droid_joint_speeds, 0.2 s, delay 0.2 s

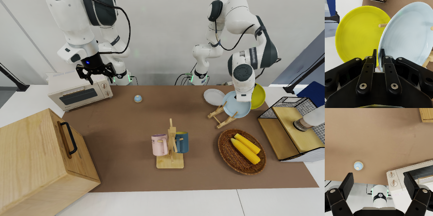R joints -8 2 16 -85 -1 84 3, 539 -304 358, -5 -1 -100, 13 -99 1, 88. L joints -2 3 -4 -111 35 91 -38, 481 519 216, -31 60 -74, 34 -66 -67, 12. Camera 1011 -44 797, -59 5 -81, 3 100 4

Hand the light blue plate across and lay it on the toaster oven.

[0.00, 0.00, 0.00, 0.00, 0.00, 0.00, 0.00, 0.00, 0.00, 0.00, 0.00, 0.00, 0.00, -0.01, 0.00, 0.88]
